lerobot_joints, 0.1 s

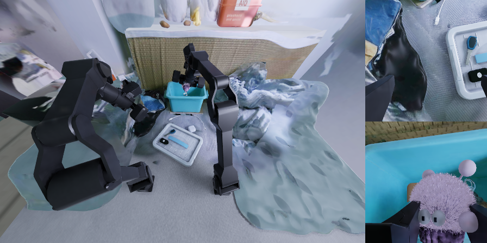R joints 17 125 125 -55 -1 22, 529 -2 189, 55 18 -82, -1 -97 -23, 31. L joints 23 75 76 -74 23 59, 268 212 213, 40 -26 -88, -62 -78 -5, 80. Camera -67 0 554, 63 2 -78, 4 -100 0
{"right_j1.pos": 17.4, "right_j2.pos": 125.3, "right_j3.pos": 125.2, "right_j4.pos": -54.9, "right_j5.pos": -0.9, "right_j6.pos": 22.1, "right_grip.pos": 36, "left_j1.pos": 23.2, "left_j2.pos": 75.4, "left_j3.pos": 76.5, "left_j4.pos": -74.3, "left_j5.pos": 23.3, "left_j6.pos": 59.1, "left_grip.pos": 93}

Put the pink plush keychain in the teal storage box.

{"right_j1.pos": 16.5, "right_j2.pos": 130.0, "right_j3.pos": 123.8, "right_j4.pos": -51.8, "right_j5.pos": -7.5, "right_j6.pos": 18.5, "right_grip.pos": 24, "left_j1.pos": 23.2, "left_j2.pos": 75.4, "left_j3.pos": 76.5, "left_j4.pos": -74.3, "left_j5.pos": 23.3, "left_j6.pos": 59.1, "left_grip.pos": 93}
